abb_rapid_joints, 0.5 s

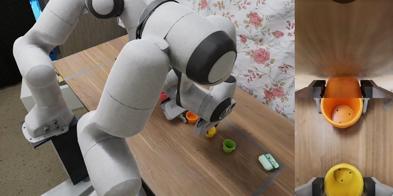R joints -14 24 11 -140 -15 162 -34, 479 -247 43, 0 0 -100, 100 0 0, 50. L joints -7 46 -26 -113 -91 148 18, 477 -133 16, 0 -82 -57, 100 0 0, 46. Camera -117 -556 837, 45 55 -70, 78 -63 0
T_ROB_R: MoveAbsJ [-13.5,23.7,11.2,-139.6,-14.9,162.2,-33.7], vmax, fine, tool0;
T_ROB_R: g_MoveTo 50.0;
T_ROB_L: MoveAbsJ [-6.8,45.8,-25.9,-113.4,-91.0,148.3,17.6], vmax, fine, tool0;
T_ROB_L: g_MoveTo 45.5;

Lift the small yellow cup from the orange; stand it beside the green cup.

T_ROB_R: g_MoveTo 48.0;
T_ROB_L: MoveAbsJ [-6.8,46.1,-26.3,-113.2,-91.3,149.0,17.9], vmax, fine, tool0;
T_ROB_L: g_MoveTo 43.0;
